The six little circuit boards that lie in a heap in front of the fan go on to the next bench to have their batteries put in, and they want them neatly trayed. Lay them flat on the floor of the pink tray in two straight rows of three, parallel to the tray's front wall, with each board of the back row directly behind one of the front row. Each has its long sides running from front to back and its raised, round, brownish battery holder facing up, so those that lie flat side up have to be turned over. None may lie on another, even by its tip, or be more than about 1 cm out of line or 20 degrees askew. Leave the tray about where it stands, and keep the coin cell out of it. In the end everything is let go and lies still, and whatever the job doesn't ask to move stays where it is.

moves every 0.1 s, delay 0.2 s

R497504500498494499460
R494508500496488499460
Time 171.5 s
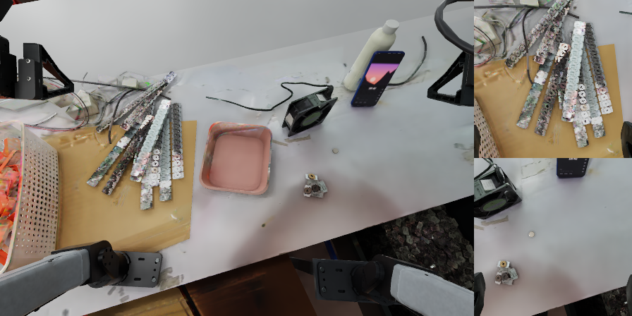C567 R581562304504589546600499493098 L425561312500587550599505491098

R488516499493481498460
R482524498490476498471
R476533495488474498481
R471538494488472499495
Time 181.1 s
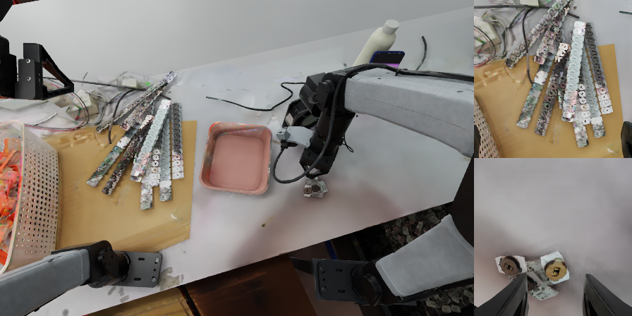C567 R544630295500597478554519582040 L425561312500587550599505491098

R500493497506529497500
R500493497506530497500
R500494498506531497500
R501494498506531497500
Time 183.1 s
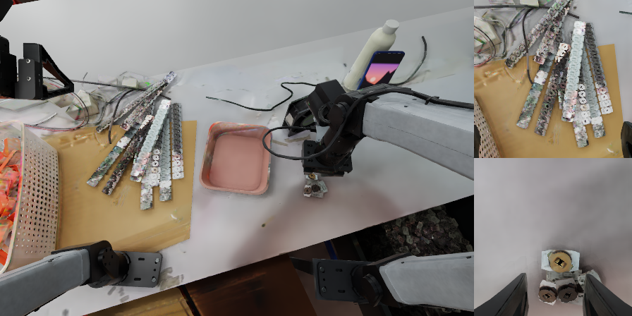C567 R546630297501600494599498485040 L425561312500587550599505491098

R501498503
hold
hold
hold
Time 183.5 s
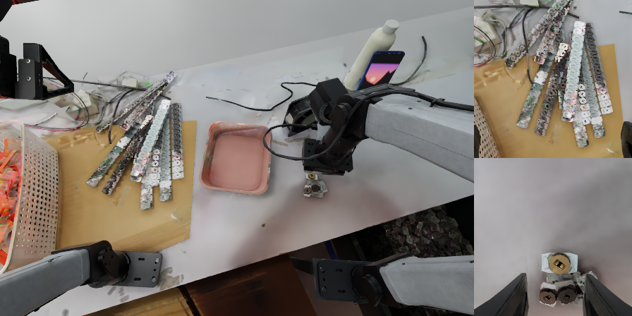C567 R546629298502600498599497484040 L425561312500587550599505491098

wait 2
R501506498499499500500
R501511496498498500500
R502513495
R501511497
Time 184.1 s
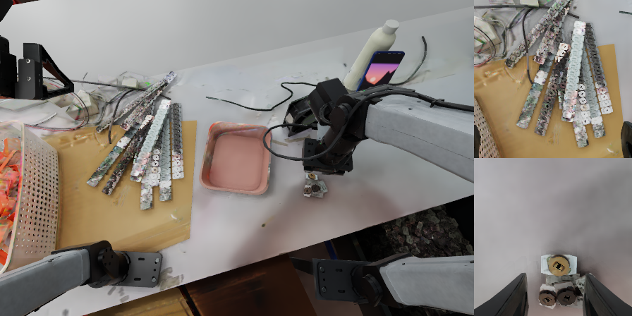C567 R546630298503600498599497484040 L425561312500587550599505491098

R500511499
R500511500
R500512500
R500512500
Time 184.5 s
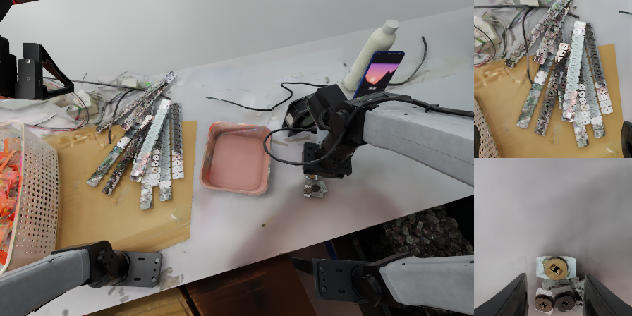C567 R546632297502600498599497484040 L425561312500587550599505491098

R500512500
R500511499
R500509499
R501508499
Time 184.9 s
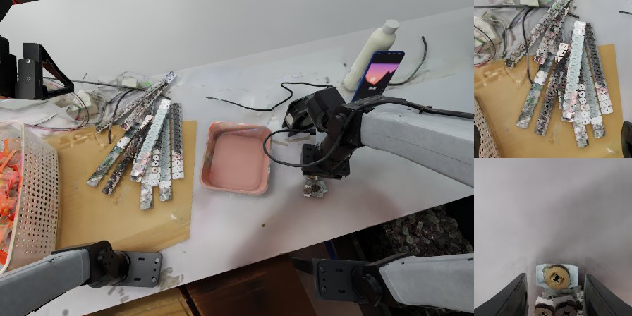C567 R546634297502600498599497484040 L425561312500587550599505491098

R500506499498498500500
R501506498497498500500
R501506498497498500500
R501506497497498500500
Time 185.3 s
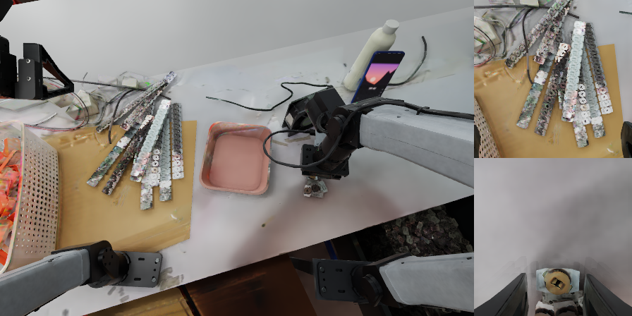C567 R546635298502600498599498484040 L425561312500587550599505491098

R500504498
R499502499
hold
hold
